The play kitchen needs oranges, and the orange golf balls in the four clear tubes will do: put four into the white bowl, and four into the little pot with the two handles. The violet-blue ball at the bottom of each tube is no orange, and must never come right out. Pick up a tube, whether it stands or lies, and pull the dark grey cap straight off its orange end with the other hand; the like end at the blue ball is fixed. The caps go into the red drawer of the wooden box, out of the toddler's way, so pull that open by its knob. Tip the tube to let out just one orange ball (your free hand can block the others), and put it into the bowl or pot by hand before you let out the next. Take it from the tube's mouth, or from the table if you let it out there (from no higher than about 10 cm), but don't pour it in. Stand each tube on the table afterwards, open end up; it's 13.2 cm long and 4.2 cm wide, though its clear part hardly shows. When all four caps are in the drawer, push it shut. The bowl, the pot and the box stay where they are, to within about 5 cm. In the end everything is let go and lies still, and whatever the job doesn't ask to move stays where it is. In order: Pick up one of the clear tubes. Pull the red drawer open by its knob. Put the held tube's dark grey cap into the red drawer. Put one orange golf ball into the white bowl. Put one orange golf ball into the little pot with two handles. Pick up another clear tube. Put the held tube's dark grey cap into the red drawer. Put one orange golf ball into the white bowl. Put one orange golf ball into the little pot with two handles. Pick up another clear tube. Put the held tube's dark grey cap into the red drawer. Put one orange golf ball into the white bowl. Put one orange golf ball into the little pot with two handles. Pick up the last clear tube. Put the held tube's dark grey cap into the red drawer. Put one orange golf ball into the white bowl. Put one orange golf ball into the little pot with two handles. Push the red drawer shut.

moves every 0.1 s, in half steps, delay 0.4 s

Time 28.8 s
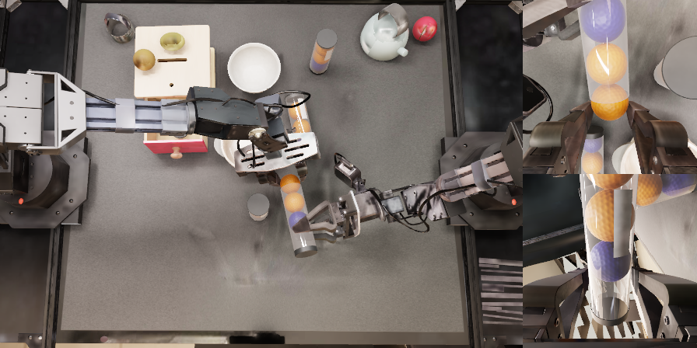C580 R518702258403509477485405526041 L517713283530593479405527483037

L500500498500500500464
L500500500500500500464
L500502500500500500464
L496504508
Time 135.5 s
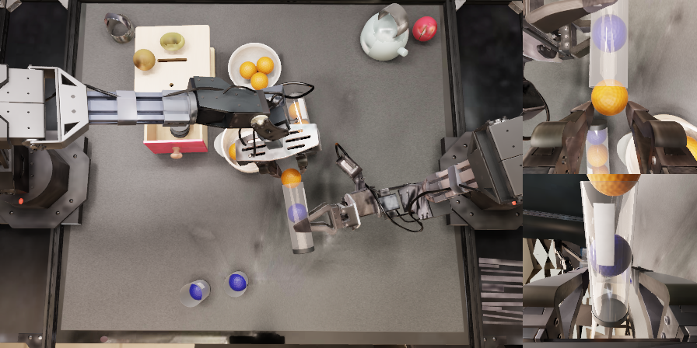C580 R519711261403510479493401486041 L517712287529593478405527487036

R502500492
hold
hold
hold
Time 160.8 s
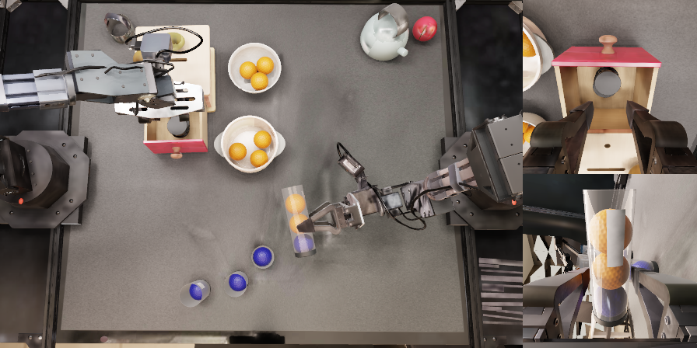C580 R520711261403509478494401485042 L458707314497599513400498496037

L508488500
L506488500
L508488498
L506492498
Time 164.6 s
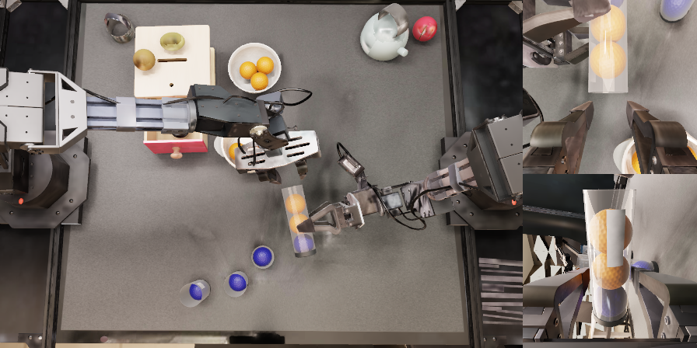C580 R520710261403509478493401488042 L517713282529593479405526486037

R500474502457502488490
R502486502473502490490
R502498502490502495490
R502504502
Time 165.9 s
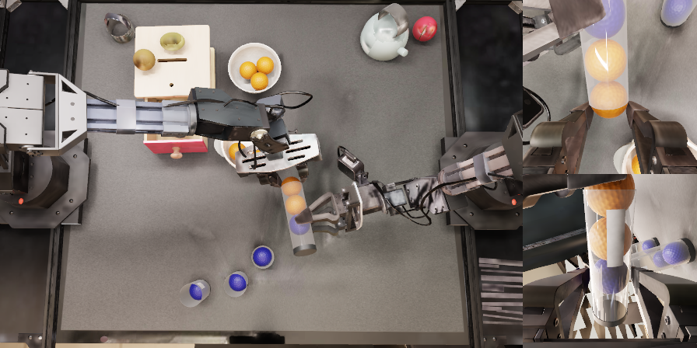C580 R519702262403509478485405528042 L517712282529593479405527484037

L498500498500500500467
R502504498 L496500506
R502504498 L495502516
R502514498516498503490 L495504520
R504524494532496506490 L494504526
R504530494539496508490 L493502522
R504526494535496508490 L495502518
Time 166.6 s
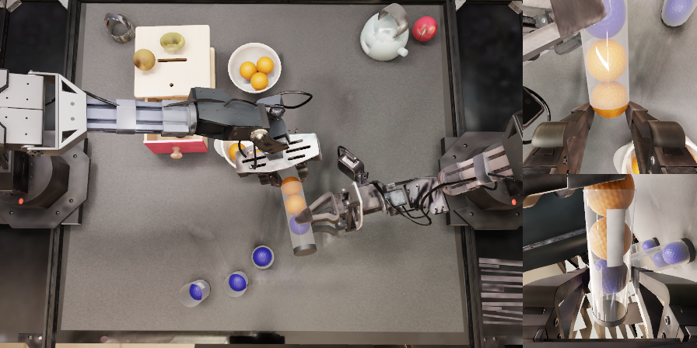C580 R519702262403509478485405528042 L517712282530593479405527484035

R502520496531496508490 L497500512
R500508500518498505490 L496500506
R498506500514498505490 L496500506
R498506502516498505490 L496500506
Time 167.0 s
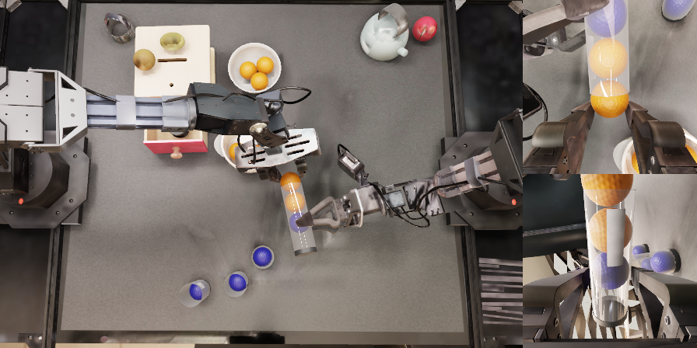C580 R520707261403510478488401508042 L517713285530593479405527483035

R498508500518498507490 L496500506
R496508504518500507490 L496498506
R496506504516500507490 L498498504
R494502504512500505490
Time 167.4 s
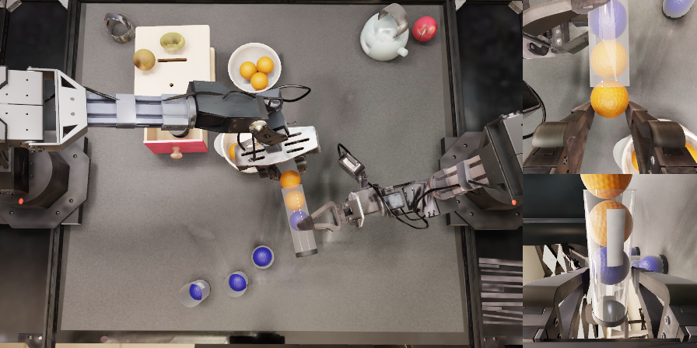C580 R520709261403510477490401496042 L516713285530593479405527484035

R494500502506500504490
R494496502
R492494504
R492492504
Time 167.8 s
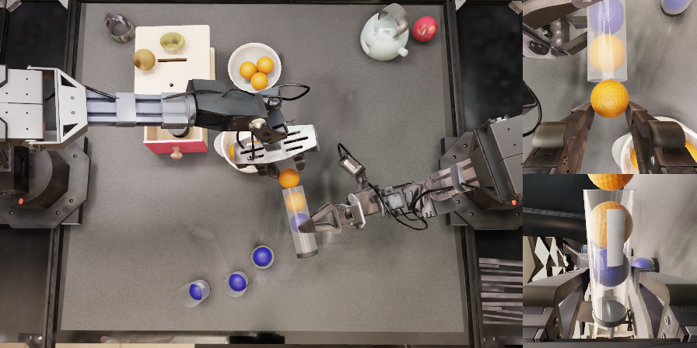C580 R521711261403510477492401488042 L516713286529593479405526484035

R494494504
R494494504
R494496502
R494496502
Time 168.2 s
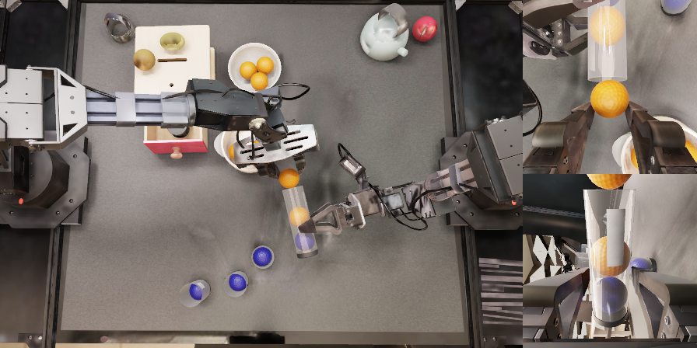C580 R521711261403510477493401486042 L516713286529593479405526484035

R496498502
hold
hold
hold
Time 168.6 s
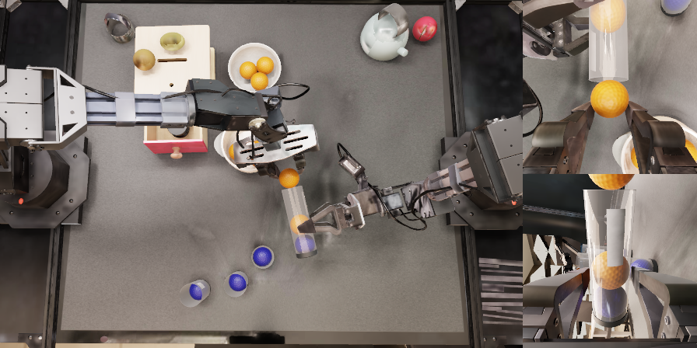C580 R520711261403510477494401486042 L516713286529593479405526484035

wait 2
L497498518502498502490
L492498539504498504490
L486492565506496506490
L485488581508494508490
L483482587510494507490
L493482558508496504490
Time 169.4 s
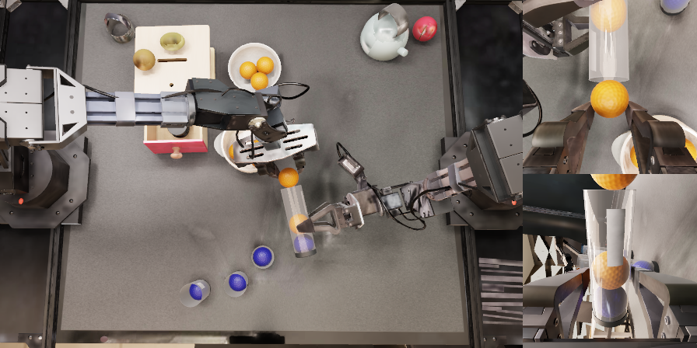C580 R520711261403509478494401485042 L515713288528594480405525484034

L491484557506496504490
L490482565506498506490
L485482579508496508490
L488486565506496506490
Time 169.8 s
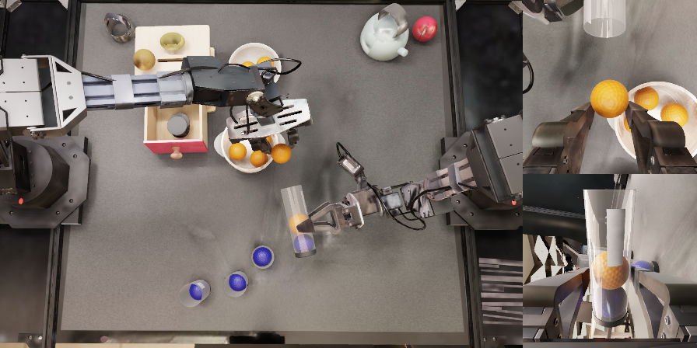C580 R520711261403509478494401485042 L511713302523596485404521481034

L488490565506496506490
L486494567506496508490
L481494579507496512490
L484498565505496510490
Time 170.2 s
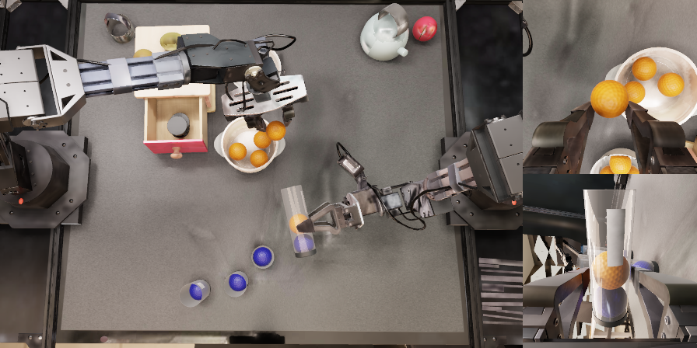C580 R520711261403509478494401485042 L508710313520597488404518480034

L484502565505496510490
L484502569505498512490
L481504577505496514490
L484504563503496510490
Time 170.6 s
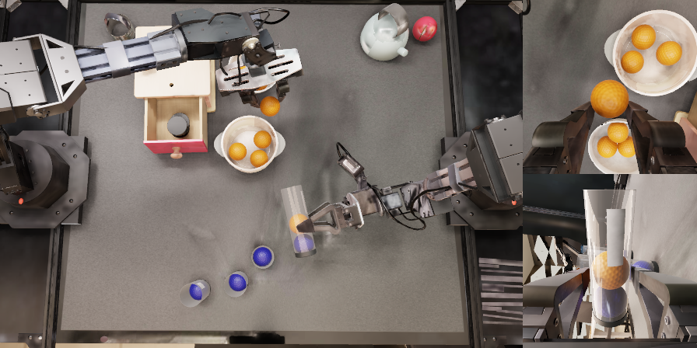C580 R520711261403509478494401485042 L505707324516598492403514478034

L484506565503496510490
L482508567503498512490
L479510579503498514490
L484510563503496510490
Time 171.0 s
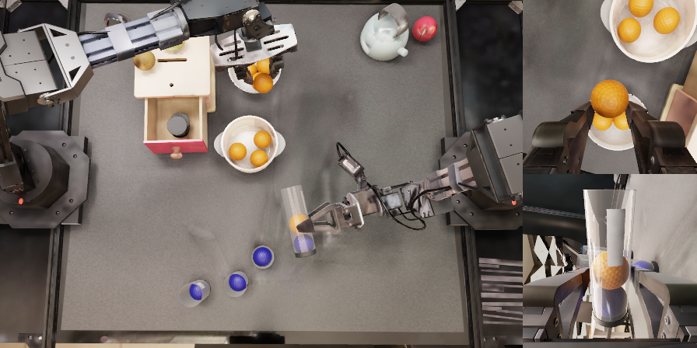C580 R520711261403509478494401485042 L502706334511599494403510477034

L485528557503496510490
L485546557503500510490
L490542541501500510490
L495544522
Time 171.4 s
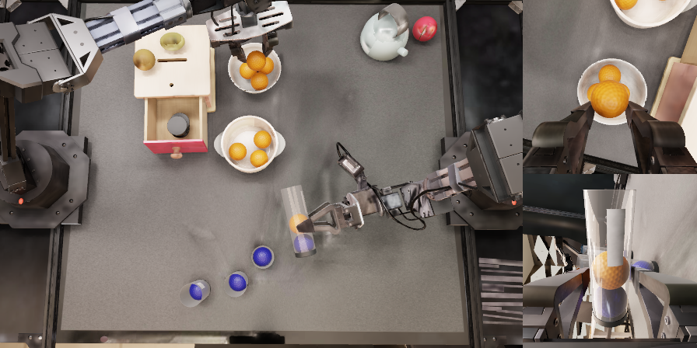C580 R520711261403509478494401485042 L498706345505600495403504475034

L502550502
L504554496
L502554494
L500538496
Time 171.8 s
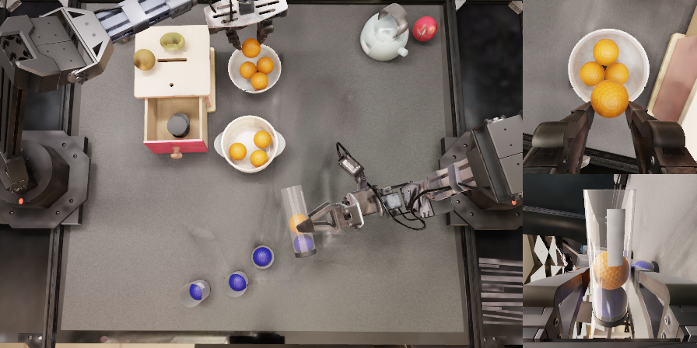C580 R520711261403509478494401485042 L496712354501600496403500474034

L500526494
L500518494500502502514
L500516494500502502512
L502514496500502502510
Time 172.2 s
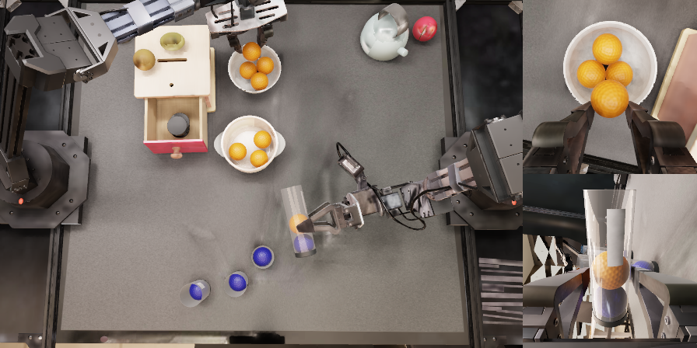C580 R520711261403509478494401485042 L496718354501600497403500474034

L500510494
L500510494
L500508496
L502490498
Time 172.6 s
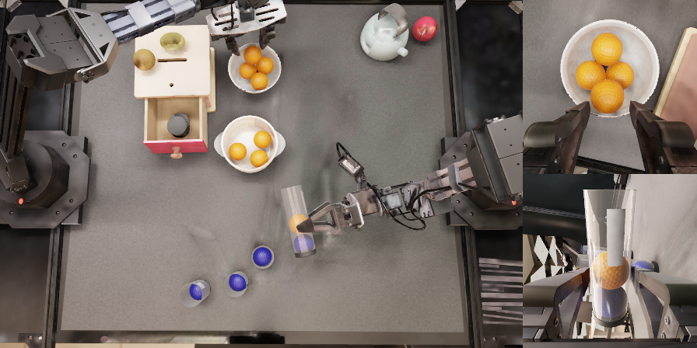C580 R520711261403509478494401485042 L496719354501600497403501474045

L500474502
L502448502500498500491
L506426504502500496491
L517440475501500490495
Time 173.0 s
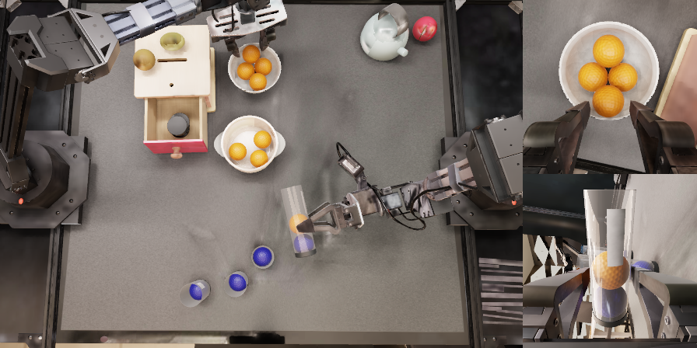C580 R520711261403509478494401485042 L496720353501600496403500475045

L525458446501500486500
L532476426501500484500
L531486416499502484500
L529490416499502482500
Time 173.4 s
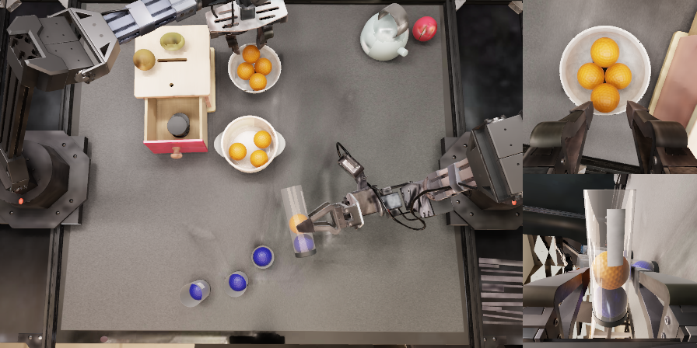C580 R520711261403509478494401485042 L496715353499600495403498475037

L527488420499500482500
L527490420497500484500
L527490422495500484500
L527492420495500484500
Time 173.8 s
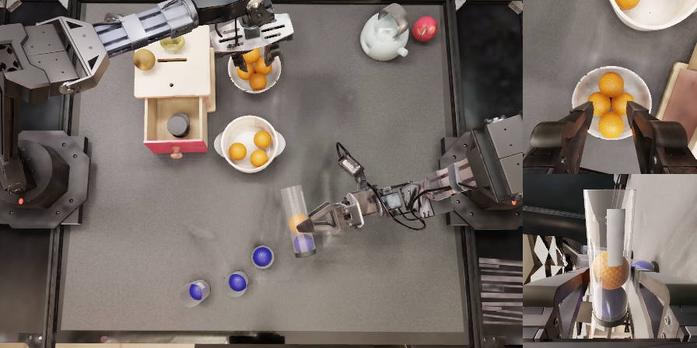C580 R520711261403509478494401485042 L501714338507600494403506477037

L527490422495500484500
L527490420495502484500
L527490420493502484500
L525490420491502486500
